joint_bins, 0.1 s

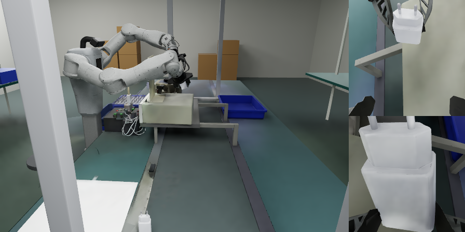R joints -15 -60 41 -57 10 11 78, 604 -73 319, 24 71 -66, 95 -2 32, 42. L joints 135 61 -121 -74 -79 -14 -45, 574 67 394, 34 -66 -67, -86 7 -50, 64. Camera 645 -1523 624, -7 94 -32, 100 7 -1

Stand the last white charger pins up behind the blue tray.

129 128 127 128 129 128 128 0 135 136 123 137 127 122 125 200
